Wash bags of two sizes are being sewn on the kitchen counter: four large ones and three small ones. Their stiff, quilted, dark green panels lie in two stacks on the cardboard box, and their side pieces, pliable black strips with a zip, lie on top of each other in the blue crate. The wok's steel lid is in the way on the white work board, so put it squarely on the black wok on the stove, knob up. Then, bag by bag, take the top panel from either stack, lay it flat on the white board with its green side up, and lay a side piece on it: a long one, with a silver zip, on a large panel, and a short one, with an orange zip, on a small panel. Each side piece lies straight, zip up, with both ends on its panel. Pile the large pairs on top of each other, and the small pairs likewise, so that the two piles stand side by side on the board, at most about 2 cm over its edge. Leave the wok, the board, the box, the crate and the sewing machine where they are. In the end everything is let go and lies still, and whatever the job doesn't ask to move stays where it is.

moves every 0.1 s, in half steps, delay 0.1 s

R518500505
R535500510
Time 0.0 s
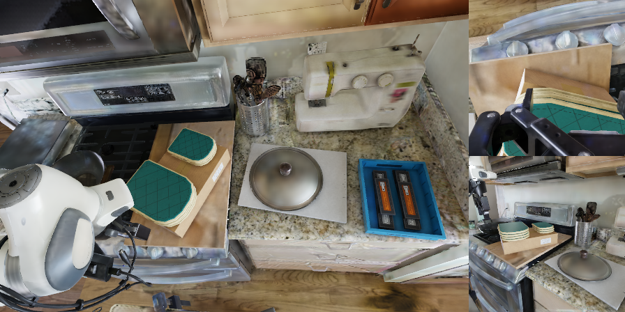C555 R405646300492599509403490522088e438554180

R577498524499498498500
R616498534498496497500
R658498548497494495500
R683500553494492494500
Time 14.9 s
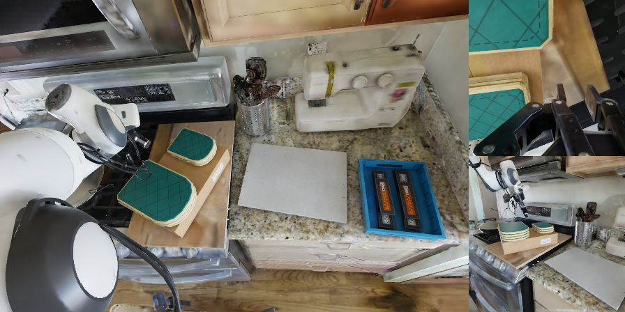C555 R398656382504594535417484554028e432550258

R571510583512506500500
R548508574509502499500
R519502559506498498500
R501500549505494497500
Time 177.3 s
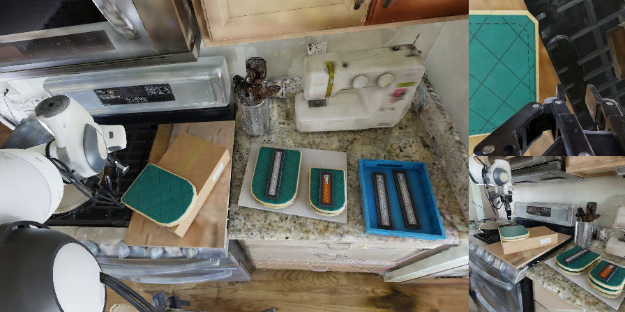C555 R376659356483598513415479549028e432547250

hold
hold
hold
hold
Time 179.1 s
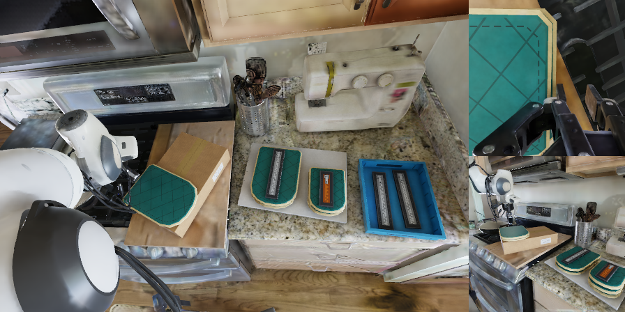C555 R380672355485598511416482550028e432549255

R548494464
R536480472
R523464480505498504500
R534444478503496512500
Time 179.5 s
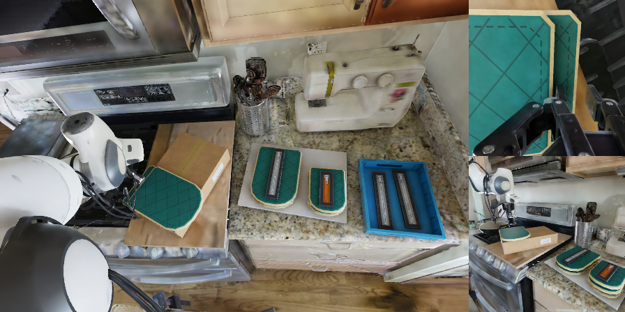C555 R385671352485598511416481550028e433547251

R550430470502494518500
R597440451500490533500
R637456435500486543500
R662474423501484552500
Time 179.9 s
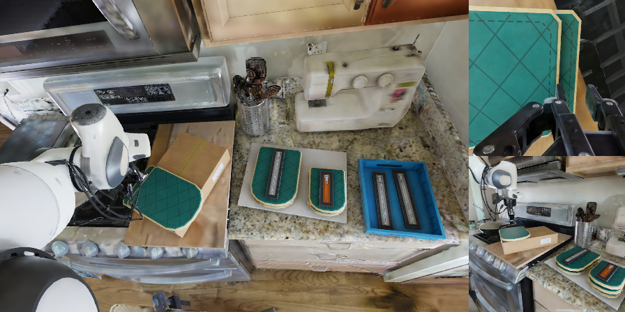C555 R391663349474596509417473549028e434544243

R674484420503484556500
R669486419504484557500
R659486422505484559500
R646490427510488560500
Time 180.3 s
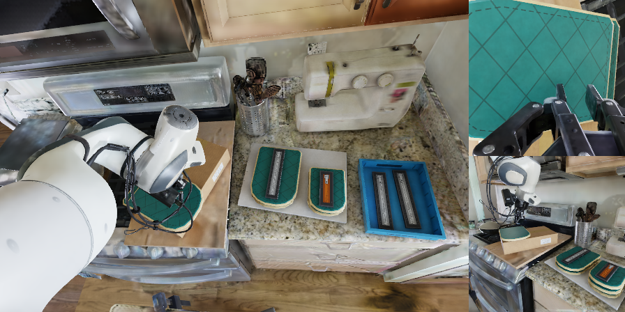C555 R417660338448586503424453544028e440542235

R634496431514492562500
R603510442528504561500
R575524451538514559500
R546536461547524553507
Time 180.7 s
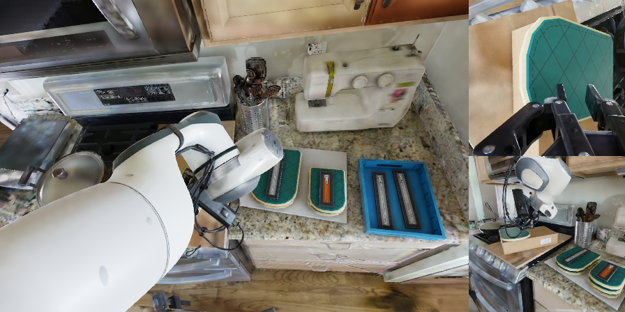C555 R438659327425566505440430538028e447543236

R528540463551530548507
R520540465552534543509
R518540465552538540500
R516538470547536536505
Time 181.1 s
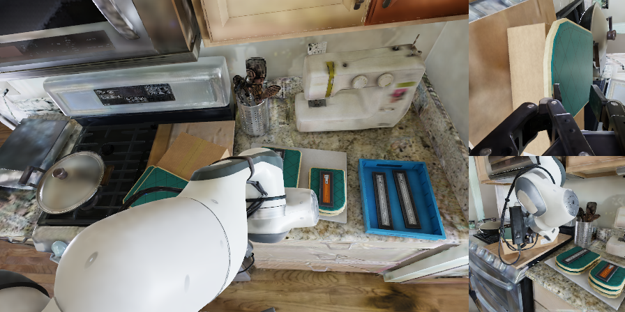C555 R443663321413542526465410527037e453545241

R517538475543536534500
R508540490532528524500
R498544504523522514500
R497534509515514505500
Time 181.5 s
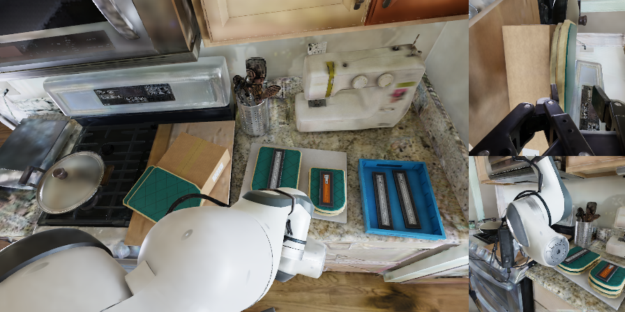C555 R444668316412521543483402513041e461548248

R498522511510510501500
R500510512507508500500
R502504513506508498500
R502502513506508498500
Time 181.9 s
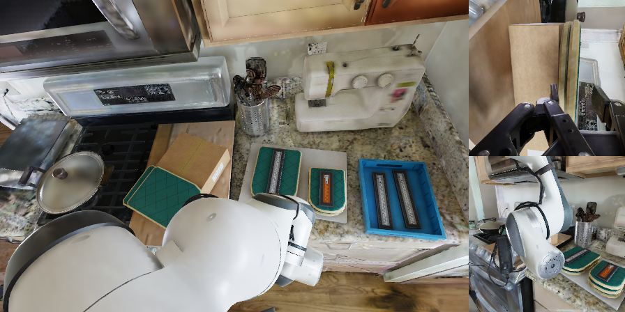C555 R443671316413518546486402511041e463550252

R503504512506508498500
R500506507504506499500
R501506502503506498500
R502508499
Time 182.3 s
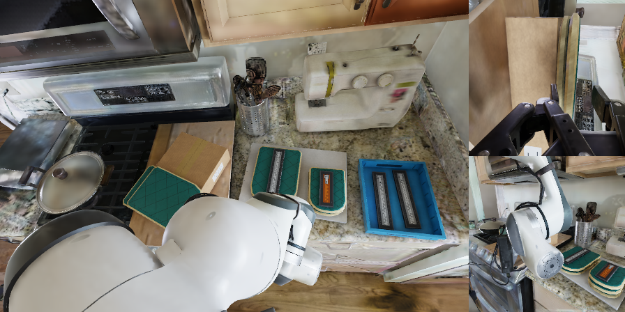C555 R443671318414517548486401509041e463550252

R502506496
R502504496
R501502497
hold
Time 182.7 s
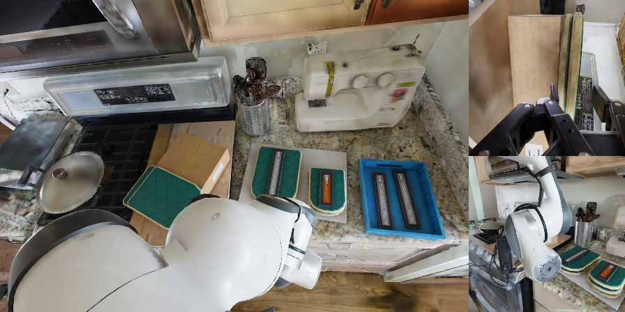C555 R443672318415517550486401509041e464550252

hold
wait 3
R489496505
R476496511
R462498515498502501500
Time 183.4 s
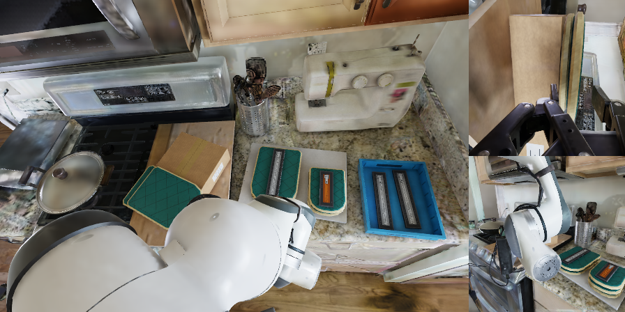C555 R443672318415517550485401509041e464550252

R453498519
R452500517
R453500516
R467480512499500498489
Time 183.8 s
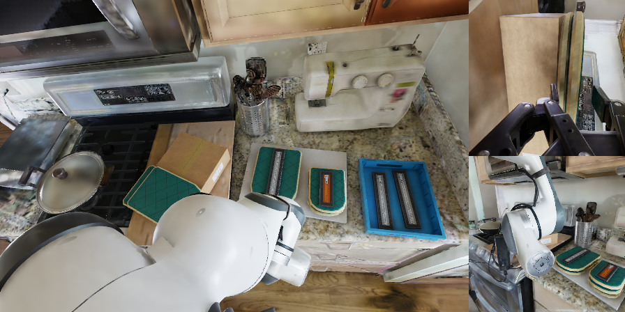C555 R437672321416517551486401509041e462550252

R480462506499500498489
R489446502499500498482
R494438502497502499491
R494450499496500501471
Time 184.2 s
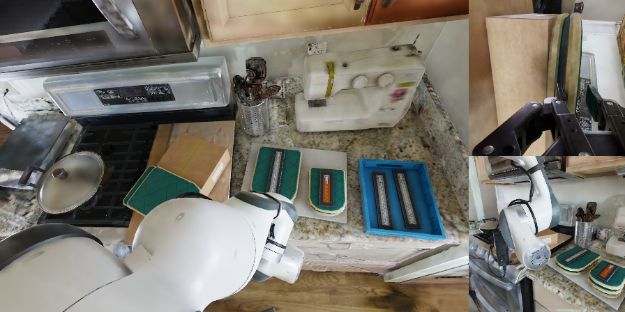C555 R435668322416517551485401508025e459548249

R493468497496500501479
R493484497497498502480
R493492497495498503485
R493496497495498503485
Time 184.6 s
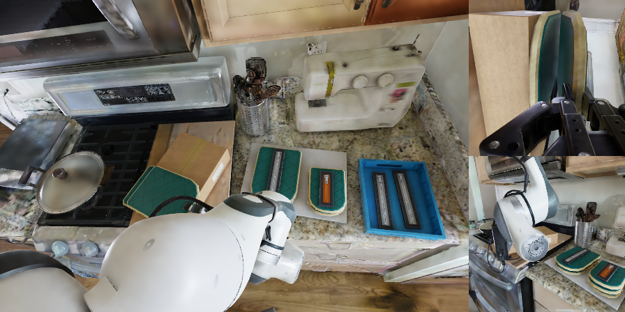C555 R435663322416517552484402508015e455545243

R494496499495498503485
R494496499
R497494499
R500496500
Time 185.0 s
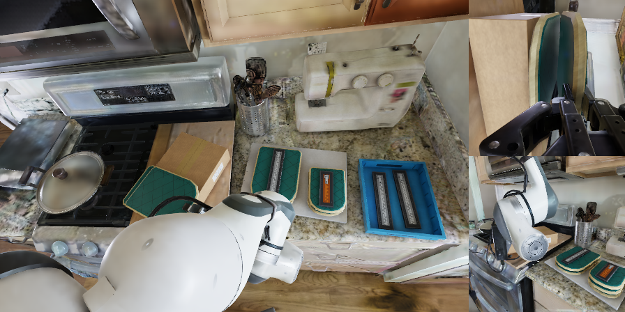C555 R434663322416517552485402509015e455545243

R503496501
R508480497502500503490
R512466497503500505490
R544458505508508509490
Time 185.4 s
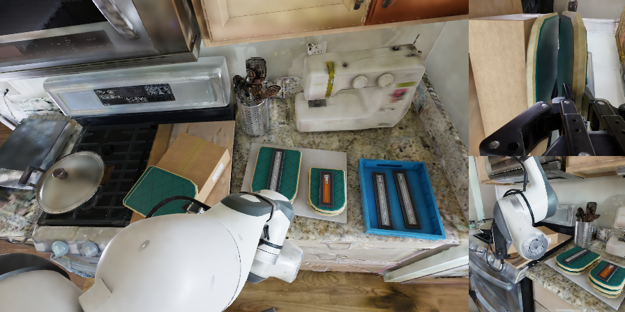C555 R434662322416517552486402510015e455545242

R575454513510516512490
R604466520509536511490
R623480527507552510490
R621492531505564508490
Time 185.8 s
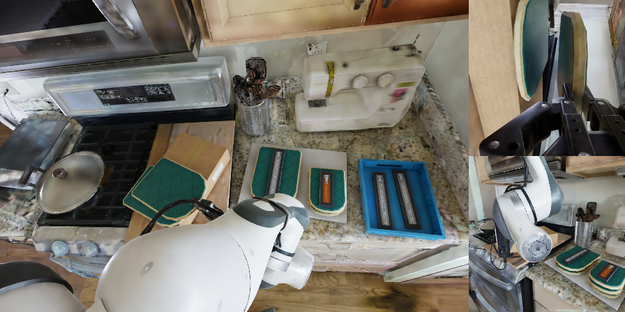C555 R444658325421513560490401508015e455545240

R611500528504570507490
R601508523501570502490
R595510517501572497490
R594512515501572494490
